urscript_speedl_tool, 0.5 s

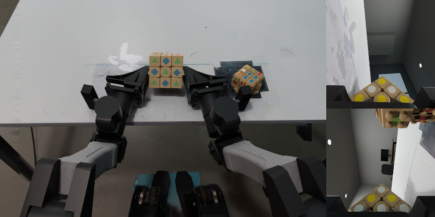R 57 565 530, -19 -12 98, 1 99 12, 38. L -50 567 536, 22 -13 97, -2 -99 -13, 38. Camera 629, -1 81 59, 100 1 0

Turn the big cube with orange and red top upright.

speedl(in_tool([0.002, 0.001, -0.001, 0.00, 0.00, 0.00]), a=5) # right
rq_move(122) # right
speedl(in_tool([0.000, 0.000, 0.001, 0.00, 0.00, 0.00]), a=5) # left
rq_move(123) # left
